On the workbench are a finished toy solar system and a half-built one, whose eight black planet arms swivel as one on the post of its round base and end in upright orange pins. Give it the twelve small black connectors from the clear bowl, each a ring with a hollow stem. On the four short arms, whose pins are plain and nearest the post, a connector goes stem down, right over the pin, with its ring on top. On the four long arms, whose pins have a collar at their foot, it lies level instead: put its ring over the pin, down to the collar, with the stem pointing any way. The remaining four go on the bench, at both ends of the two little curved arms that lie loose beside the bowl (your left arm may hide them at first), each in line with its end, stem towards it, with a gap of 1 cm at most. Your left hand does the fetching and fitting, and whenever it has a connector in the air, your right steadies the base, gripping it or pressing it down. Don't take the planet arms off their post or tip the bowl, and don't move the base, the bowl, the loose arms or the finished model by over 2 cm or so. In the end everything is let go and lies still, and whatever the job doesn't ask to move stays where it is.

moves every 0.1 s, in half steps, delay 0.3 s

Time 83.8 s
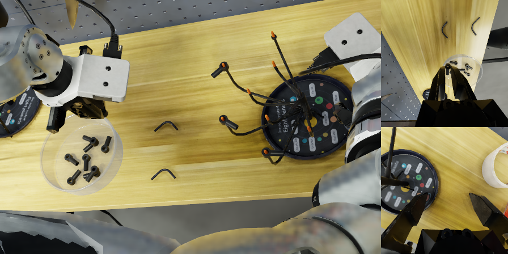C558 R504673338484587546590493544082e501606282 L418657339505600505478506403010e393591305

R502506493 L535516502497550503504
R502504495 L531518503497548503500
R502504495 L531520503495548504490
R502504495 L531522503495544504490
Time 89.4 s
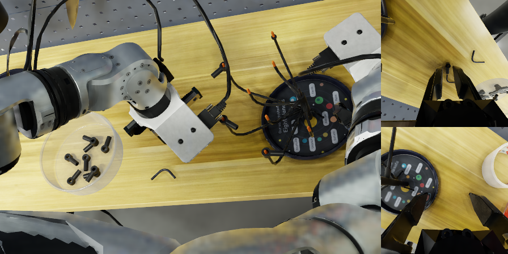C558 R504673338484587546590493544082e501606282 L441673332502600497421500439018e415599308

R502504495
R502504495 L500496500
R502506493 L500492500
R503506492 L498480501
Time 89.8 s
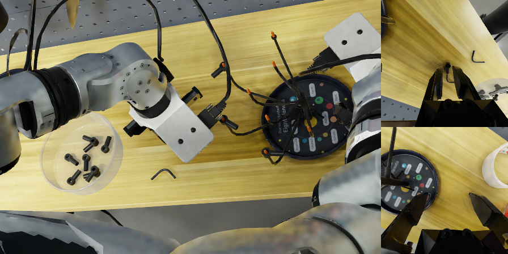C558 R504673338484587546590493544082e501606282 L441673332502600497421500439018e415599308

R504504494 L496472501
R502504495 L481462501503498501500
R502506493 L466458500503494503500
R502506495 L448462498506490504500
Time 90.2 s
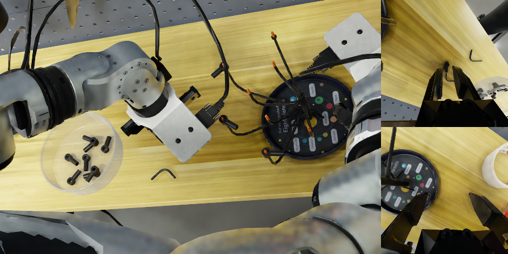C558 R504673338484587546590493544082e501606282 L439670332501600497421499439018e412597308

R502504495 L440472495503490503500
R503504492 L440478495503490503500
R502504495 L434482500506490504500
R502504495 L433486498507488506500
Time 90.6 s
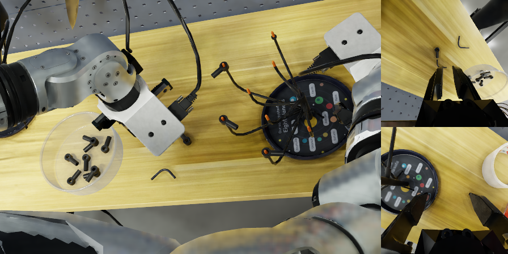C558 R504673338484587546589493544082e501606282 L429664333497600500424498435018e402594308

R502506493 L423486501507488508500
R502506495 L452490503506492504500
R502504495 L452494503505492502500
R503504492 L443498502506490504500
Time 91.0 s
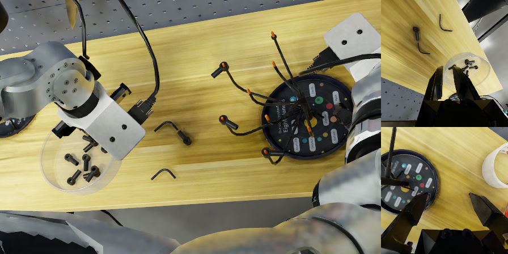C558 R504673338484587546590493544082e501606282 L417662332493600502429496430018e394590306

R502504495 L432498502505490507500
R502504495 L451500501504494505500
R503506492 L458502501503494503500
R502504495 L458504501503494503500
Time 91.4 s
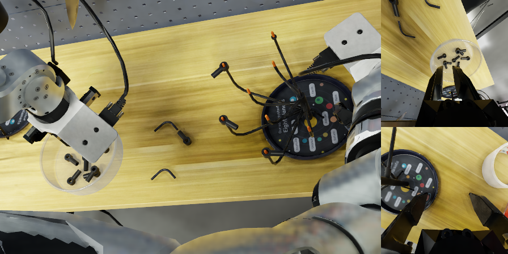C558 R504673338484587546590493544082e501606282 L405661333489599505434496425018e389588303

R502504495 L462504502503494503500
R503506492 L468504499503496503500
R504506494 L472504500
R502504495 L474504499501496504500
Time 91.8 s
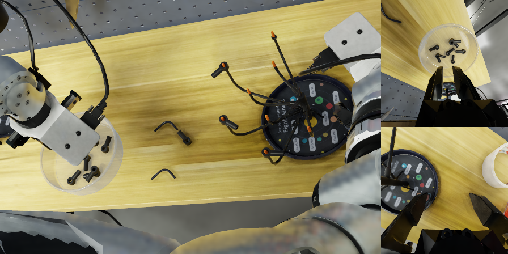C558 R504673338484587546590493544082e501606282 L400662333487599507436497423018e386587302

R503504492 L477506500503496501500
R502504495 L476508498
R502504495 L478508500503498501500
R502506495 L485506499
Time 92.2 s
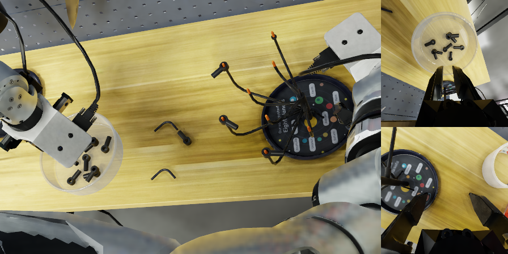C558 R504673338484587546590493544082e501606282 L397662333487599508437498422018e386587301

R502504495 L487504499503498501500
R504504494 L490504497
R502504493 L492502497
R502504495 L491500499
